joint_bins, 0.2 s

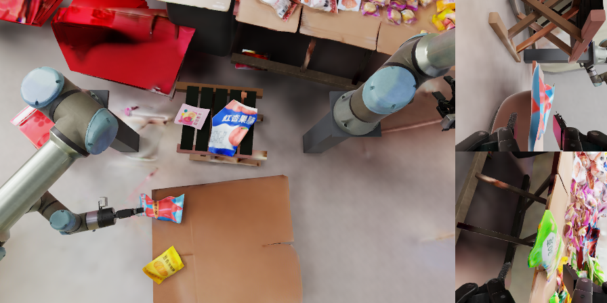R joints 314 -76 138 -94 -60 -72, 90 -747 525, 88 16 -45, 44 8 89, 64. L joints -129 -3 102 -110 -51 -82, -327 335 164, 21 -97 -14, 2 -14 99, 46. Camera -304 -23 1426, 18 -1 -98, 0 -100 1

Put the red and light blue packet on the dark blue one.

128 128 128 128 128 128 185 130 135 119 146 132 118 104
